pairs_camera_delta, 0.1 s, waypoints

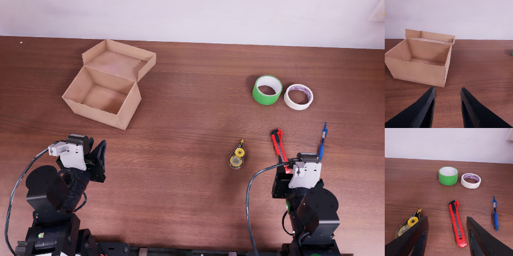R 241 82 677, 5 -70 71, 100 1 -6, 47. L -241 40 689, 21 -72 66, 98 13 -16, 31. Camera 802, 0 -45 -89

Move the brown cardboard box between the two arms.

R: position x=+5 y=-15 z=+7 rotation rx=-10.5 ry=-1.3 rz=-2.7 grip=-1 | L: position x=-27 y=-51 z=+15 rotation rx=-10.1 ry=-2.5 rz=+6.8 grip=-3
